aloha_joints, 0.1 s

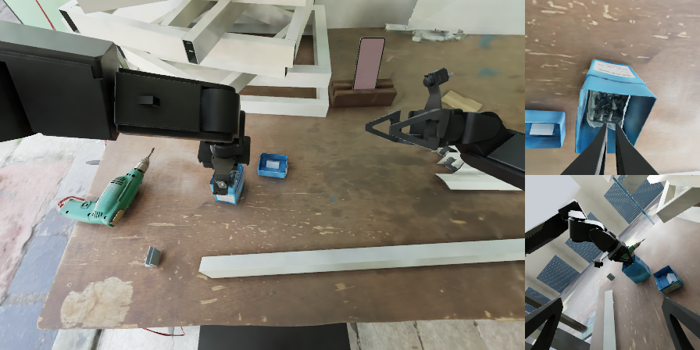R joints -43 49 71 -64 -126 69 47, 523 -203 210, 1 100 -1, 70 -1 -71, 99. L joints 74 -22 -106 99 -55 -76 32, 507 116 93, 4 11 -99, 1 99 11, 8. Torso joints 14. Base. Camera 217 25 560, 51 1 -86, 0 -100 -2
[1.289, -0.387, -1.842, 1.731, -0.962, -1.322, 0.560, 0.08, -0.744, 0.855, 1.243, -1.122, -2.202, 1.210, 0.820, 0.99, 0.014, 0.000, 0.000, 0.000]

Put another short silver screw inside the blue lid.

[1.289, -0.387, -1.866, 1.714, -0.941, -1.305, 0.549, 0.07, -0.744, 0.855, 1.243, -1.122, -2.202, 1.210, 0.820, 1.00, 0.014, 0.000, 0.000, 0.000]
